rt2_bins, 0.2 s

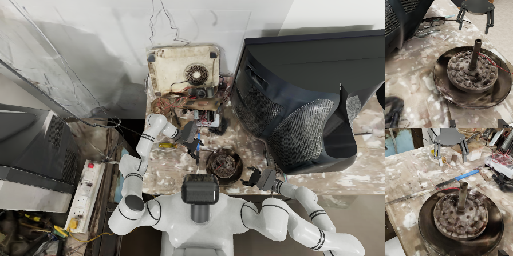R 188 -237 84, 36 55 -75, 85 -53 2, 66. L 307 3 91, -19 -59 -78, -94 33 -1, 66. Camera 4 19 1293, 33 2 -94, 2 -100 -1

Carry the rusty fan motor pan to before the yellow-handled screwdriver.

0 127 127 127 122 136 133 0 123 114 123 131 130 111 0
